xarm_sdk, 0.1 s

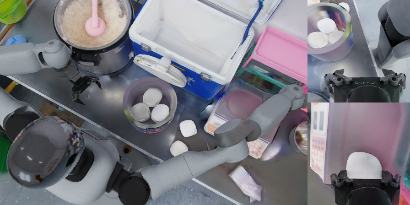R 586 -612 120, 2 -12 -99, 99 15 0, 85. L 235 158 237, -11 -41 -90, -97 24 0, 101. Camera 76 -245 1397, 23 12 -97, 48 -88 0
right.set_servo_cartesian([586.0, -612.2, 120.5, 179.8, 6.9, 98.5])
right.set_gripper_position(709)
left.set_servo_cartesian([234.9, 157.9, 236.7, 179.9, -25.3, -104.1])
left.set_gripper_position(843)

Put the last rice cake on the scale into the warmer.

right.set_servo_cartesian([585.9, -612.1, 120.4, 179.7, 6.9, 98.3])
right.set_gripper_position(657)
left.set_servo_cartesian([234.8, 157.8, 236.7, 179.9, -25.3, -104.0])
left.set_gripper_position(850)
